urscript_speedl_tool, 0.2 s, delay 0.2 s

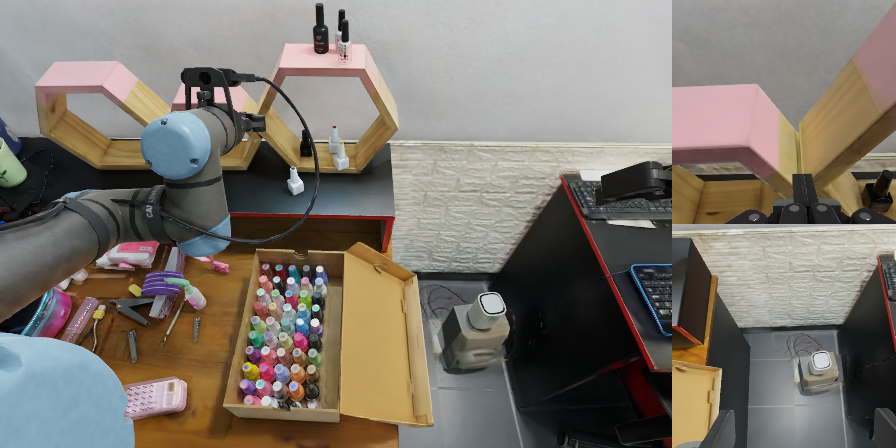R 367 348 290, 1 88 47, 100 1 -4, 88. L -193 451 595, 3 50 87, 100 0 -4, 0. Camera 797, -1 81 59, 100 1 0

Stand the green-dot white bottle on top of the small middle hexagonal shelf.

speedl(in_tool([0.000, 0.000, 0.000, 0.00, 0.00, 0.00]), a=5) # right
rq_move(0) # right
speedl(in_tool([-0.174, 0.127, -0.022, 0.00, 0.00, 0.00]), a=5) # left
rq_move(147) # left
